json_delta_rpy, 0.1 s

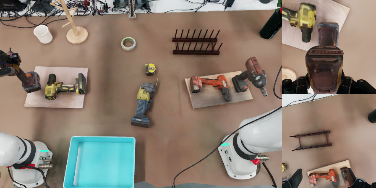R 608 -568 495, 8 5 -100, -17 -98 -6, 88. L 400 585 270, 35 12 -93, -29 96 1, 53. Camera -155 -28 1072, 42 -1 -91, -4 -100 -1

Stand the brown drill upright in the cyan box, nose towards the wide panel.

{"left": {"position": {"x": -0.3, "y": 0.3, "z": 13.1}, "grip": 0.15}}
